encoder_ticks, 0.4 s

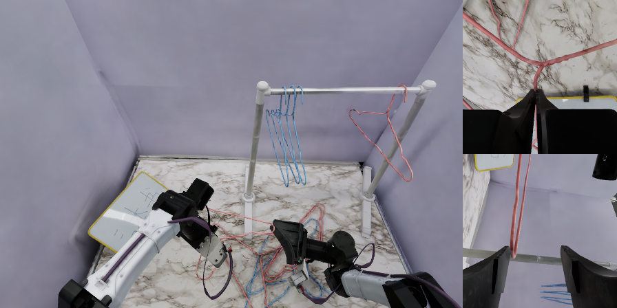R joints 17 90 24 69 -61 -101, 304 -71 203, 20 98 3, -24 2 97, 63. L joints -26 88 84 -75 11 101, 284 169 182, 7 -24 -97, -77 60 -21, 3. Camera -47 62 896, 69 1 -72, 3 -100 1
2244,3070,2320,2834,1352,893,63,1748,3053,3003,1195,2173,3200,3

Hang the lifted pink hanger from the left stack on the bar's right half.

2263,3106,2378,2747,1330,860,63,1756,3053,3002,1194,2203,3221,0
